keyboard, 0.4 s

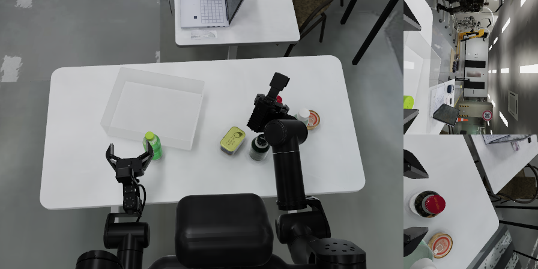R 258 1080 644, 35 69 63, 87 0 -49, 76. L -224 1065 498, -9 -7 99, 100 -1 9, 107. Camera 1243, 1 90 44, 100 -1 0

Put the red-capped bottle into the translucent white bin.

R> d14 f22 w17 x1
